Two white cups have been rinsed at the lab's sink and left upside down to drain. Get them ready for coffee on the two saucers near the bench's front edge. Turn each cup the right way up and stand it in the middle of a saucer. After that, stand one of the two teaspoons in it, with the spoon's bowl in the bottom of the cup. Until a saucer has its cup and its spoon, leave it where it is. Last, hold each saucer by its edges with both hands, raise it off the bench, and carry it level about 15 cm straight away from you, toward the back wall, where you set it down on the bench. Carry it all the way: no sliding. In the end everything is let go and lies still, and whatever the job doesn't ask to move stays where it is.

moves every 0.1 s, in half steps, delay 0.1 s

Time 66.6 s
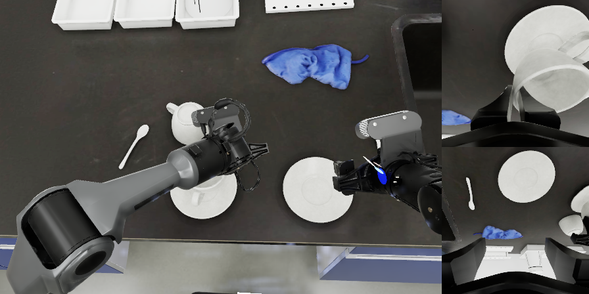C564 R548663325480579558403494475086 L487689336491595531402498479007

R504498522511494491500 L479488494499494506493
R503496516508498495500 L488494495
R501496510 L494498497
R498496504 L496502498
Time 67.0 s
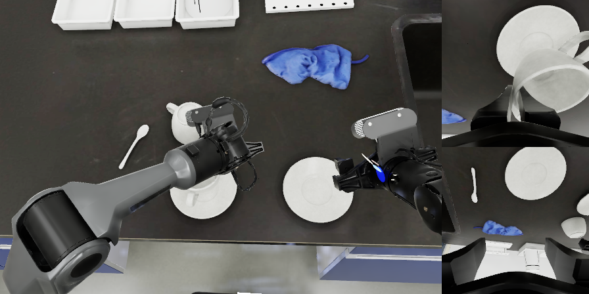C564 R549664328482577561404500471086 L484687335488594531403496476007

R498496502 L498502498
hold
hold
L500508498
L500512498
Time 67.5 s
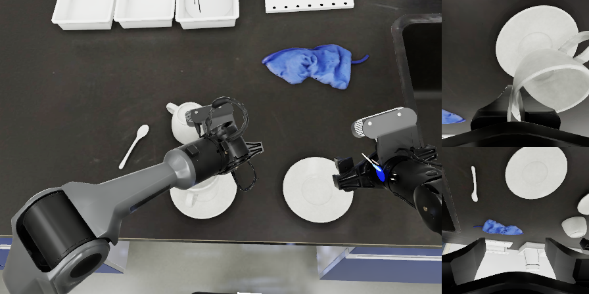C564 R549663328482577561404501471086 L484687335488594531403495475007

L500526498
L502538496
L504550496
L506560496
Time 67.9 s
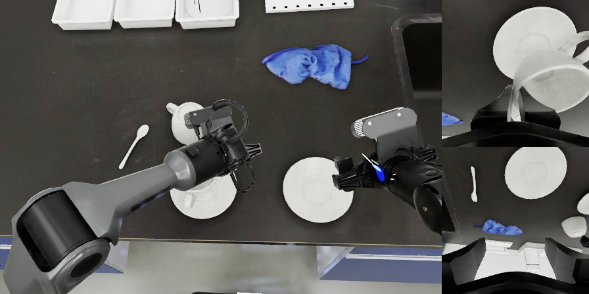C564 R549663328482577561404500472086 L483689335487594531404495474007

L506556496
L505550494
L506534496
L504524496
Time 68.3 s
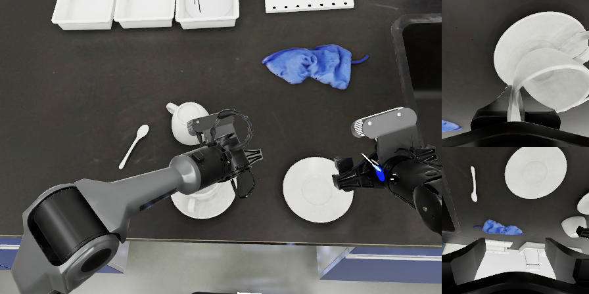C564 R549663328482577561404500472086 L484695335487594531403496475007

L504518496
L502516496
L501516494
L501514494
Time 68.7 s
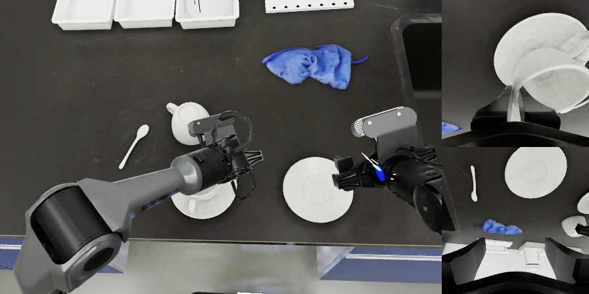C564 R549663328482577561404500472086 L484697335488594531403496475007

L502508496
L500506498
L500506498498498500523
L500504498498498502523
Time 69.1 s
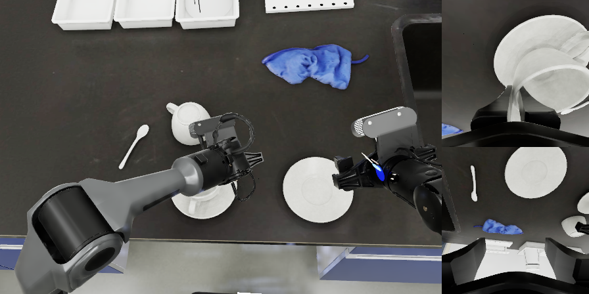C564 R549663328482577561404500472086 L484697335487594531403495476010

L500504498498498502517
hold
L500488500
L500476500
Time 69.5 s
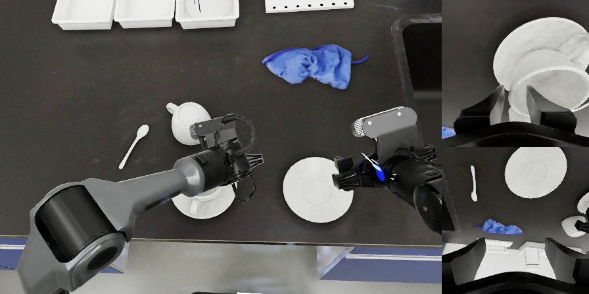C564 R549663328482577561404500472086 L484698334487594531403495476029

L498452504500500500540
L497430508500500498540
L485424539508502497540
L474430566514502497523
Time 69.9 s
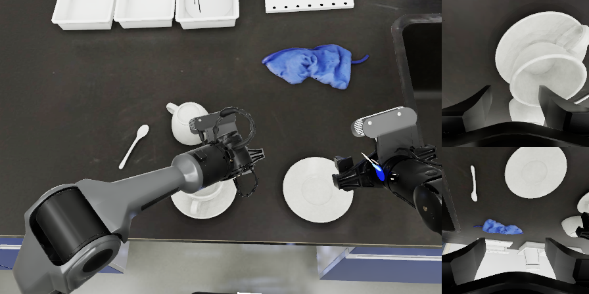C564 R549663328482577561404500472086 L485692336487594531403495475069

L453454606522504498510
L437468634528506498500
L426482647532508499500
L428494651532510501500
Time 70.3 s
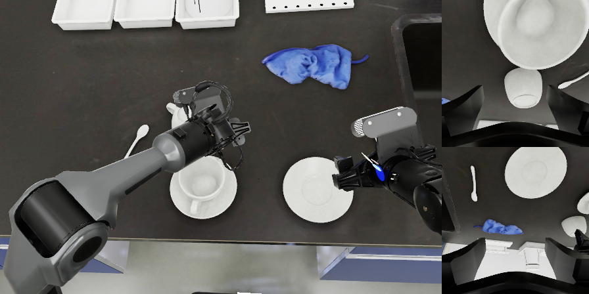C564 R549663328482577561404500472086 L477687351487591540403497475085

L440510624528512502500
L450518599524512502500
L475508562518510498500
L491500533510508499500
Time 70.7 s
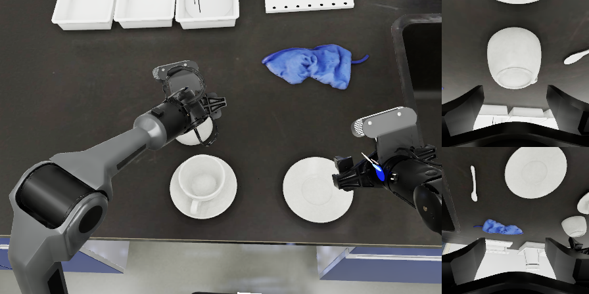C564 R549663328482577561404500472086 L466690369488585551402498479085

L499492514506504497500
L503490510506504497500
L503488510506502497500
L503488510504502498500
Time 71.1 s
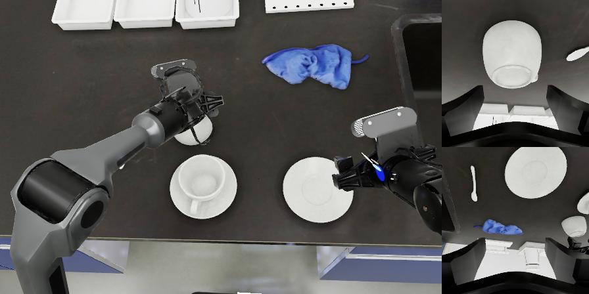C564 R549663328482577561404500472086 L465691371488584553402499480085

L501490508
L501490506
L503490506
L502492504
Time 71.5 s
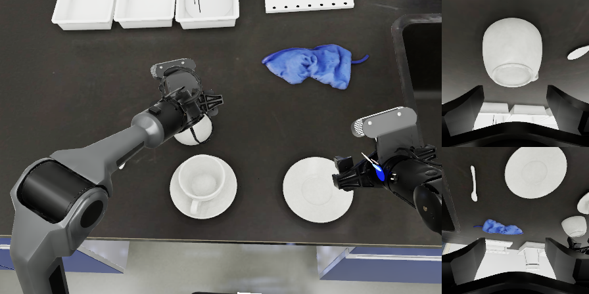C564 R549663328482577561404500472086 L465691371488584553402499480085

L502492504
L502492502
L502494502
L502496500
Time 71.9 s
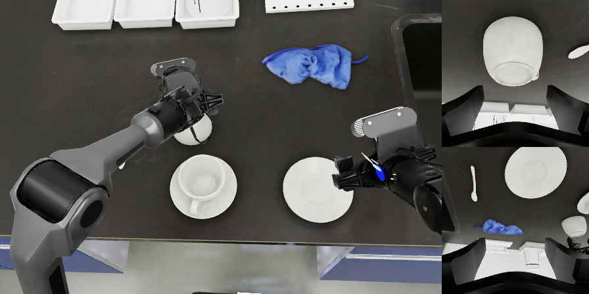C564 R549663328482577561404500472086 L465691371489584553402499481085

L500496500
L500496500
hold
hold
